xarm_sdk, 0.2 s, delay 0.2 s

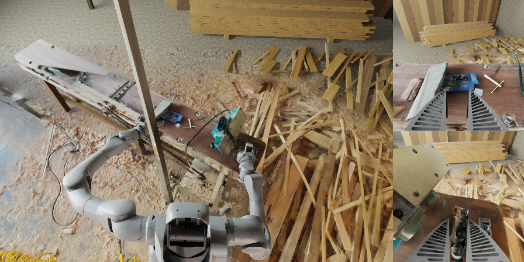R 577 -340 49, 77 -19 -61, -23 -97 1, 33. L 726 220 119, 76 -39 -53, -46 -89 0, 41. Camera -161 -19 1346, 55 0 -83, 2 -100 2
right.set_servo_cartesian([577.1, -340.3, 49.4, 178.9, -52.6, -12.5])
right.set_gripper_position(230)
left.set_servo_cartesian([725.8, 219.8, 119.3, 180.0, -58.2, -27.3])
left.set_gripper_position(291)

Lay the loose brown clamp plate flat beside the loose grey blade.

right.set_servo_cartesian([576.9, -342.5, 34.2, 179.1, -52.5, -12.9])
right.set_gripper_position(0)
left.set_gripper_position(298)
